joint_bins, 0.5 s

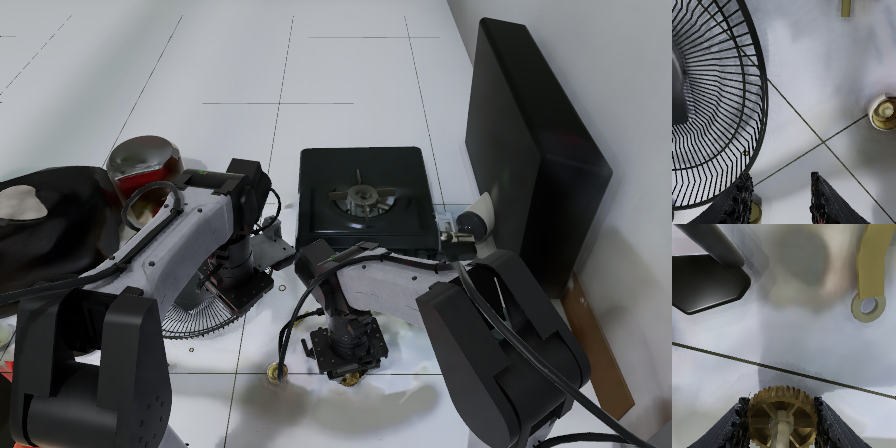R joints 38 100 61 -51 0 18, 230 -1 27, 0 -1 -100, 34 -94 1, 32. L joints -6 86 69 -67 -7 32, 278 172 126, 12 11 -99, -61 -78 -16, 31. Camera -146 -12 745, 70 5 -72, 8 -100 0

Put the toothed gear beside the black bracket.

128 128 128 129 128 128 59 128 128 128 128 128 128 86
